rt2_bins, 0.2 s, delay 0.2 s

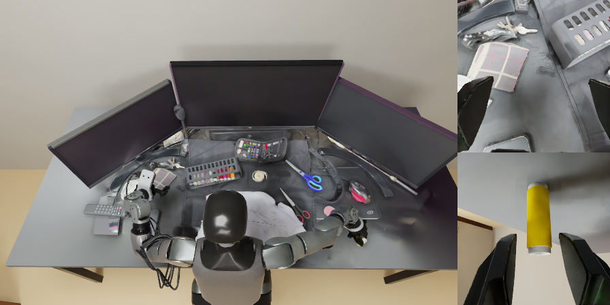R 132 -523 51, -38 -55 -74, 82 -57 1, 33. L 282 298 172, 73 -25 -63, -30 -95 4, 82. Camera -188 -16 1130, 55 4 -83, 5 -100 -1

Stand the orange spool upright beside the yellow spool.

0 135 139 133 133 123 125 151 128 128 128 128 128 128 0
